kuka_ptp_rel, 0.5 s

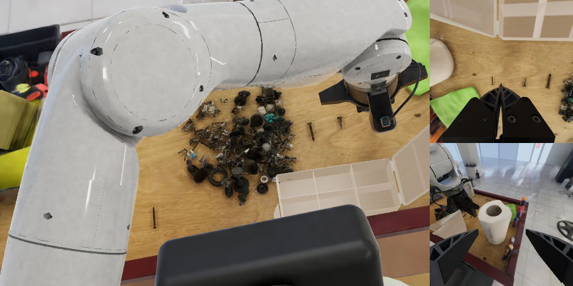R joints 12 56 -7 -129 55 31 48, 262 -408 232, 76 31 -58, 39 -92 2, 89. L joints 163 111 -138 -69 -22 -11 -44, 390 -185 47, 11 -14 -98, 0 99 -14, 2. Camera -3 -14 869, 42 9 -90, -13 -98 -16

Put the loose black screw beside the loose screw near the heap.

L: PTP_REL {A1 2.58, A2 0.73, A3 1.40, A4 1.52, A5 1.26, A6 0.26, A7 1.15}
L: GRIP(0.3)
